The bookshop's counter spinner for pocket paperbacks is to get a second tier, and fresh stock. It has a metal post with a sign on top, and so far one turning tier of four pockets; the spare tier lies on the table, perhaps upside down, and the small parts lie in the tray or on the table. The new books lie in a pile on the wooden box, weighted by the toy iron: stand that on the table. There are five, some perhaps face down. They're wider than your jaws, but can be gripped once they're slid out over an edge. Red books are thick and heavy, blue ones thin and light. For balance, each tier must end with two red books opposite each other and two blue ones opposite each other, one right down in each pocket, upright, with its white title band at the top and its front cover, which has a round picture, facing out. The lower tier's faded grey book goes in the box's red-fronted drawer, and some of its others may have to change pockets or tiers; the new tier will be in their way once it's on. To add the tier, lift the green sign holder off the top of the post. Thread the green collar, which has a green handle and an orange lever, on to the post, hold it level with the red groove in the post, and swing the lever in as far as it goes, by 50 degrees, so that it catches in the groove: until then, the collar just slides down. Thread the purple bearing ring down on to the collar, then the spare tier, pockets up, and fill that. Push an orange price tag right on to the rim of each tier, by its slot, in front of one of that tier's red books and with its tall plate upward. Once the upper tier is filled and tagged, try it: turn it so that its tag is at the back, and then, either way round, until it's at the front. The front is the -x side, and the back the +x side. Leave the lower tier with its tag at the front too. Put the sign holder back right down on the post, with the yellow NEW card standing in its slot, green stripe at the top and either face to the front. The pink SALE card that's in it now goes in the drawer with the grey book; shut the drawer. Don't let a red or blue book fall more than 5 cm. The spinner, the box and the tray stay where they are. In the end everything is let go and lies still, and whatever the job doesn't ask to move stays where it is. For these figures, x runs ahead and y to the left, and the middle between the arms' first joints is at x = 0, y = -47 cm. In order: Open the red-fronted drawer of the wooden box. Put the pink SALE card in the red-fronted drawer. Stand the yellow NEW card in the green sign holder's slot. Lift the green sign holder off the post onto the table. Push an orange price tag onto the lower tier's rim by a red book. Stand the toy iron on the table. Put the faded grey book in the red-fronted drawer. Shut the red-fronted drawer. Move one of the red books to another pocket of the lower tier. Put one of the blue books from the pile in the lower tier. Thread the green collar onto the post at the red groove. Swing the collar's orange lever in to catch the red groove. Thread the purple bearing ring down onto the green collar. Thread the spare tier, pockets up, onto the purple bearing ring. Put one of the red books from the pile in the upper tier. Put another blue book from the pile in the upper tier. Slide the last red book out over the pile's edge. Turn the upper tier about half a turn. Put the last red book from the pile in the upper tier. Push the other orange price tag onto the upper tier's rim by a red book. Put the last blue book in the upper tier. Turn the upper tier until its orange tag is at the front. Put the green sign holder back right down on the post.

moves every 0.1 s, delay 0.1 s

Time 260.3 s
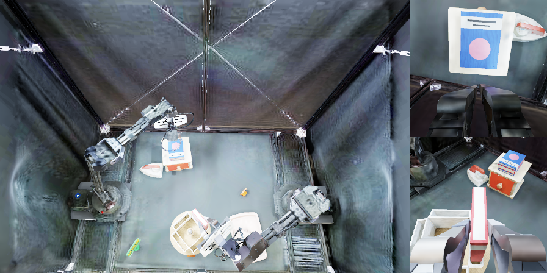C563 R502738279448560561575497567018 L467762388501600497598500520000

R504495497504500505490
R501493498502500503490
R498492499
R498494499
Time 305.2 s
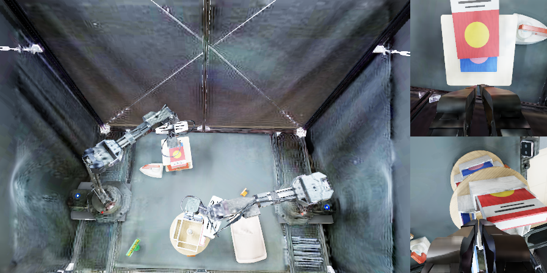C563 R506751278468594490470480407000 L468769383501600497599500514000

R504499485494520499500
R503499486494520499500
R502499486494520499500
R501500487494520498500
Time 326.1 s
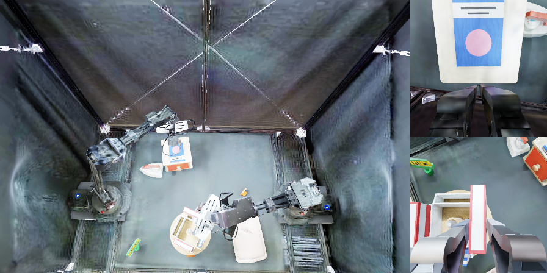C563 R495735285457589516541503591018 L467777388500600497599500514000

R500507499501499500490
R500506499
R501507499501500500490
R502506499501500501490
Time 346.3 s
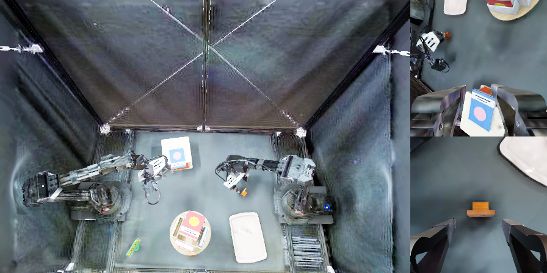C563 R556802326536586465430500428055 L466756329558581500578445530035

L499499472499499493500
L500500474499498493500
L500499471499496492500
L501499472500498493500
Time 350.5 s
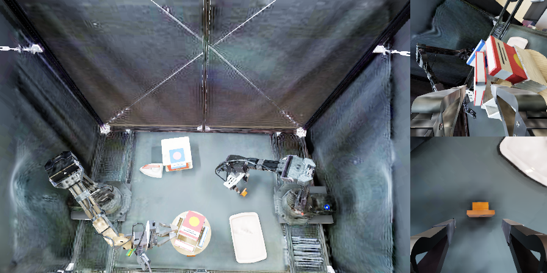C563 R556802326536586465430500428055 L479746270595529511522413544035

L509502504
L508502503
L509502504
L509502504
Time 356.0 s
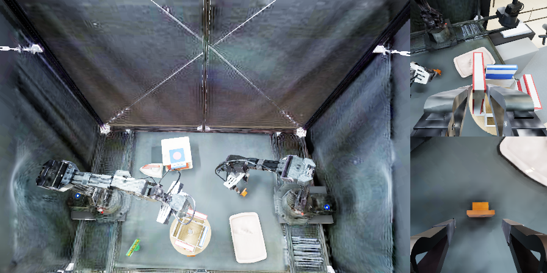C563 R556802326536586465430500428055 L492732286570567475535499594018

L504499499
L503498499
hold
hold
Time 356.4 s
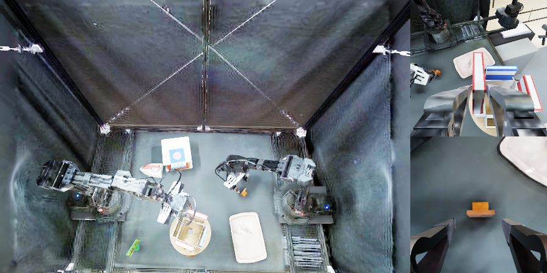C563 R556802326536586465430500428055 L493732286570566474535499594018

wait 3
L500502501498501501490
L501504501496502503490
L501507502496501503490
L500508501497501503490
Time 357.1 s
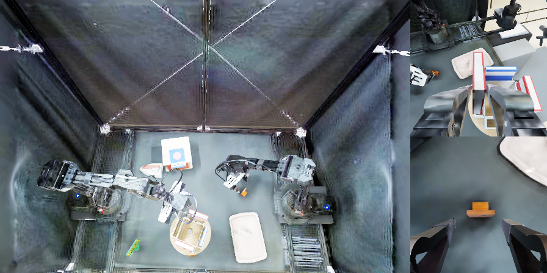C563 R556802326536586465430500428055 L493732286570566472537501593018

L499507500
L498509499
L497510498
L497512498
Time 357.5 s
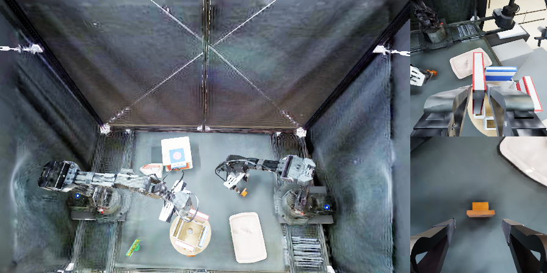C563 R556802326536586465430500428055 L494733286569566470537504593018

L497512499
L496511498
L496511497
L497510498
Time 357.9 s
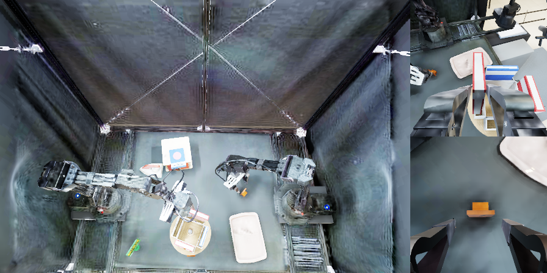C563 R556802326536586465430500428055 L494734286569566470537504593018

L498509497499501501490
L498508497
L499507497499500500490
L498508500
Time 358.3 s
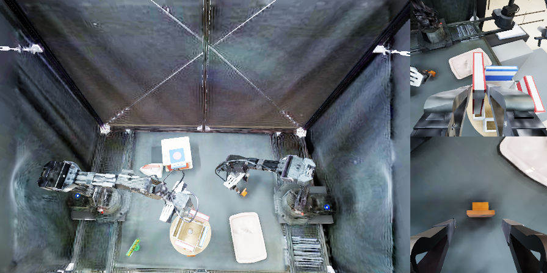C563 R556802326536586465430500428055 L494735286569565469537504593018

L497509500499500499490
L494509500499500498490
L492508501498500496490
L490505502498500494490
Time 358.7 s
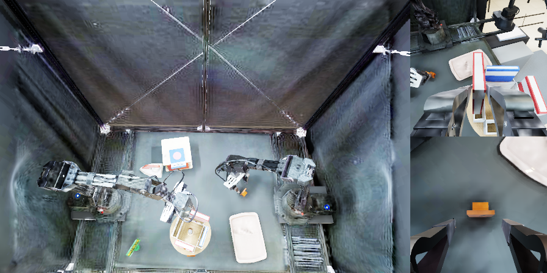C563 R556802326536586465430500428055 L494736286571563469537504593018

L490506502497500494490
L491506502498500497490
L492505500498500497490
L491506498498501497490
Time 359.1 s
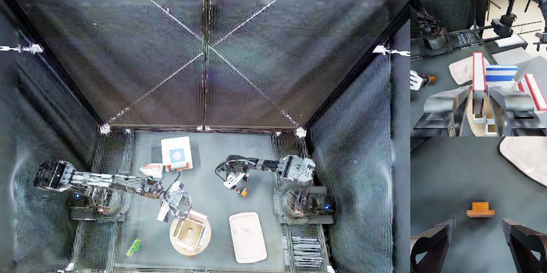C563 R556802326536586465430500428055 L493737286575557467538503592018

L492504497498500498490
L493504496
L495504497
L495504497
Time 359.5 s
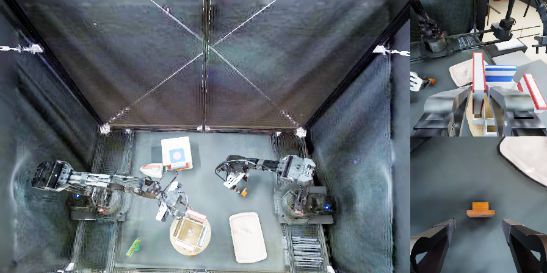C563 R556802326536586465430500428055 L492737286577554467538503593018

L495504497
L495504497
L495505497
L496504497
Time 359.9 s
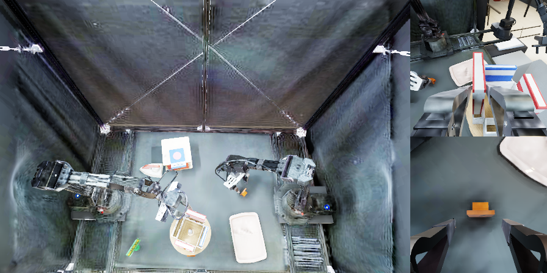C563 R556802326536586465430500428055 L491737286577554467538503593018

L498502498
hold
hold
hold
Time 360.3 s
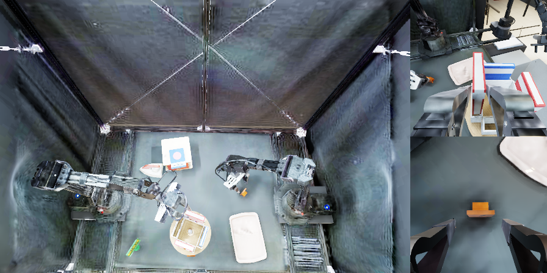C563 R556802326536586465430500428055 L491738285577555466538504592018

L500504501
L499507501
L499508501
L500506500
L500506501
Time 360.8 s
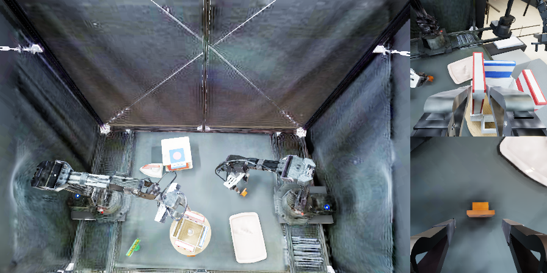C563 R556802326536586465430500428055 L490740285577555466538504592018

L501507501
L501507501
L501507501
L501508500
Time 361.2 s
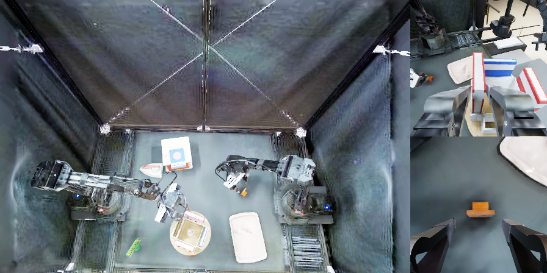C563 R556802326536586465430500428055 L490741285577554466538503592018

L501507500
L501505500
L501504500
L501504500
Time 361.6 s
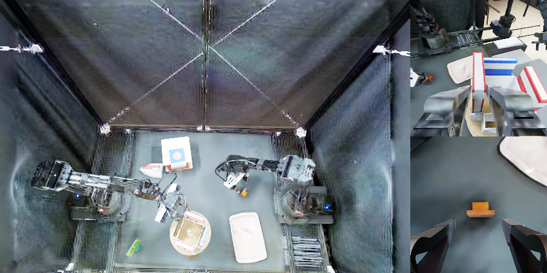C563 R556802326536586465430500428055 L490742285577554466538504592018

L501504500
L501504500
L501504500
L501503500
L501502500
hold
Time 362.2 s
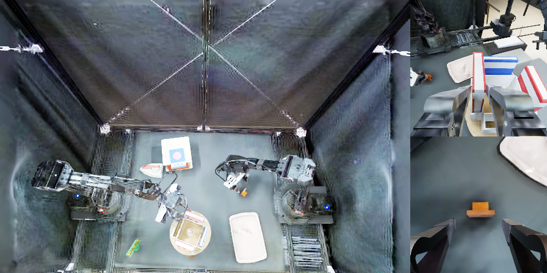C563 R556802326536586465430500428055 L490743285577555466538504592018

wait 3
L499506501
L500511503
L500513503
L500509503
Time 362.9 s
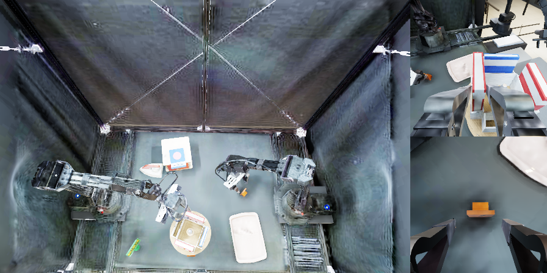C563 R556802326536586465430500428055 L490745285576555466539503592018

L500506503
L501507502
L500509501
L500509501
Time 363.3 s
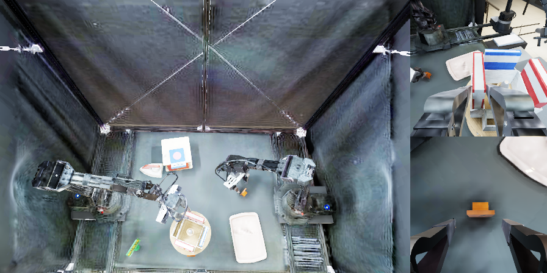C563 R556802326536586465430500428055 L490748286576555466539504592018

L500506501
L501504500
L502504500
L501503500
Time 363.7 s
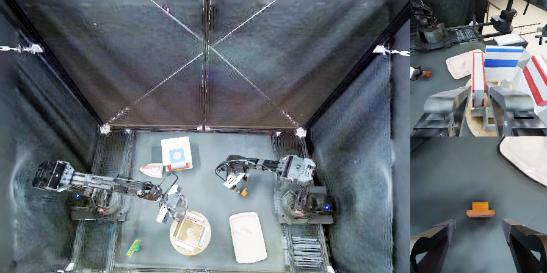C563 R556802326536586465430500428055 L490750286576555466538504592018

hold
L500501500500500499515
L500500500500500499515
L500500500500500500512
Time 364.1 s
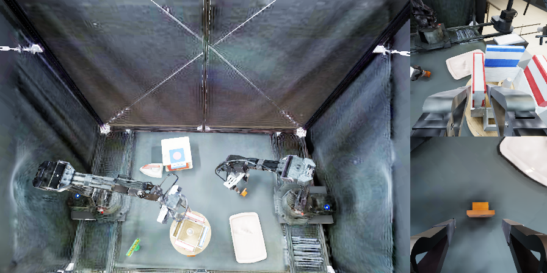C563 R556802326536586465430500428055 L491751286577554466538504592025

hold
hold
hold
hold
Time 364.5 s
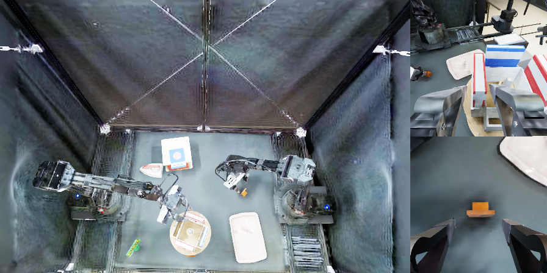C563 R556802326536586465430500428055 L490751286577554466538504592031

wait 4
R502507498
R505513495500499500500
R505513495
R505512495
R505511496
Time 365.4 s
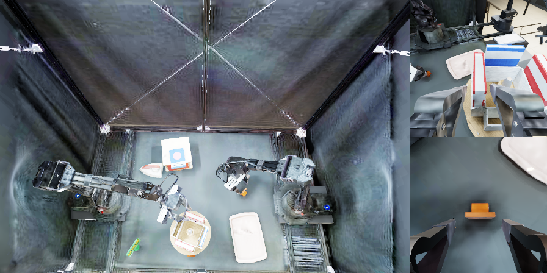C563 R556805325536587466431500428055 L490751286577555466538504592031

R505511496
R504510496
R504509496
R504508496
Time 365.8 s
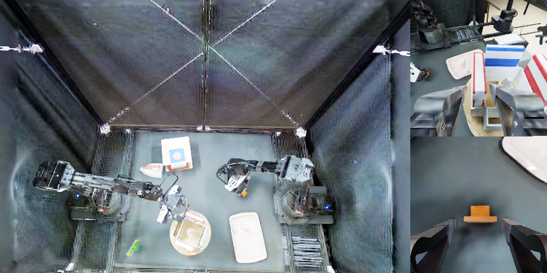C563 R557808324536587466431500428055 L490751286577555466538504592031

R505509497
R504508497
R503506498
R502503499
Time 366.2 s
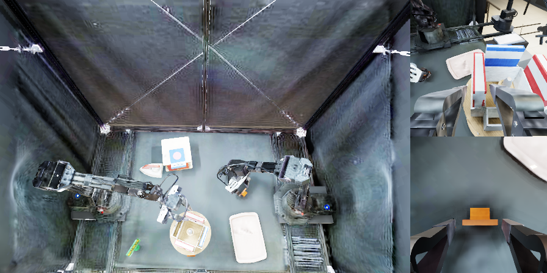C563 R558810323536587466431500428055 L490751286577555466538504592031

R503502499
R503502499
R502502499499499499460
R502502500500500500460
